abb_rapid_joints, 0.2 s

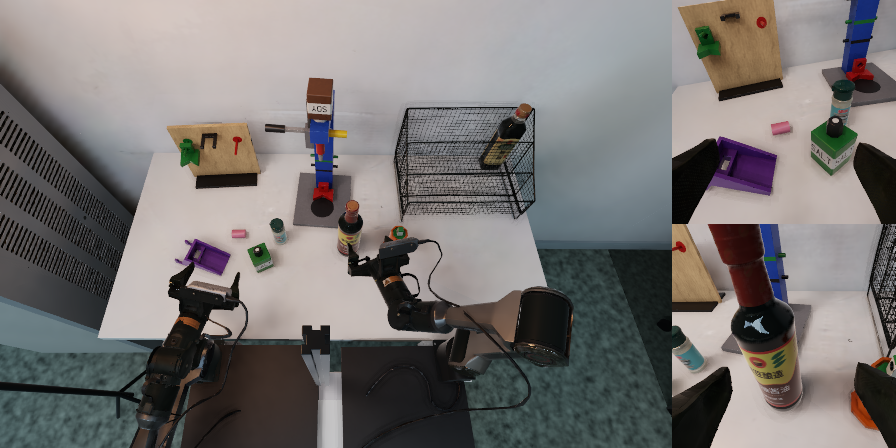R joints 68 80 -18 70 -50 -29, 247 -96 157, 87 27 -42, 25 -96 -10, 92. L joints -9 1 1 -4 22 9, 173 269 159, 93 -13 -35, -19 -97 -13, 100. Camera -110 0 965, 46 -2 -89, 0 -100 2
T_ROB_R: MoveAbsJ [67.8,79.9,-18.5,70.5,-50.3,-28.8], vmax, fine, tool0;
T_ROB_R: g_MoveTo 92.4;
T_ROB_L: MoveAbsJ [-9.1,1.2,1.4,-4.2,21.6,8.5], vmax, fine, tool0;
T_ROB_L: g_MoveTo 99.8;

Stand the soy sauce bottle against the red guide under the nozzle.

T_ROB_R: MoveAbsJ [72.7,87.9,-25.6,79.0,-56.5,-31.4], vmax, fine, tool0;
T_ROB_R: g_MoveTo 91.9;
